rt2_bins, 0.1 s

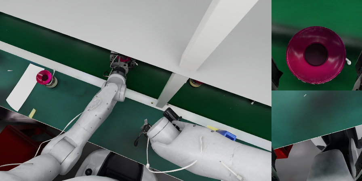R 275 -67 151, -2 8 -100, -42 -91 -6, 120. L 615 204 86, 89 19 -41, 21 -98 0, 109. Camera 245 -1 919, 25 10 -96, 36 -93 0

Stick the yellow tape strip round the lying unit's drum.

0 128 128 128 128 128 128 0 118 126 137 128 128 128 22
